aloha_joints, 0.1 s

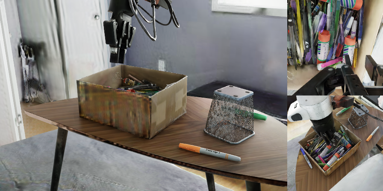R joints 1 34 3 -61 13 95 -8, 720 106 166, -3 25 -97, -19 95 26, 29. Camera 179 780 381, 53 -78 -35, -83 -56 0
[0.018, 0.589, 0.049, -1.069, 0.235, 1.662, -0.137, 0.33]

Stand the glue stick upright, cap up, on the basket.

[0.023, 0.608, 0.049, -1.066, 0.233, 1.663, -0.127, 0.34]
